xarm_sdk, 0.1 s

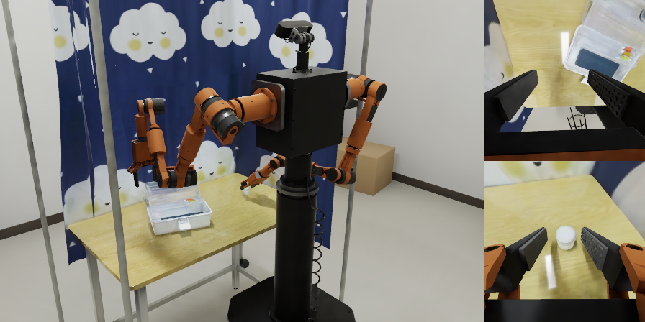R 525 -192 41, 75 -12 -65, -17 -99 -1, 52. L 464 403 242, 3 -1 -100, 1 -100 1, 73. Camera -1038 1140 935, 72 -60 -34, -64 -77 0
right.set_servo_cartesian([524.7, -192.1, 41.2, -179.0, -49.6, -10.6])
right.set_gripper_position(610)
left.set_servo_cartesian([464.1, 403.0, 241.8, 179.7, -1.8, 0.5])
left.set_gripper_position(850)

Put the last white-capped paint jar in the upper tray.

right.set_servo_cartesian([528.9, -194.5, 35.8, -179.7, -49.5, -9.7])
right.set_gripper_position(599)
left.set_servo_cartesian([464.0, 403.0, 241.5, 179.8, -1.8, 0.5])
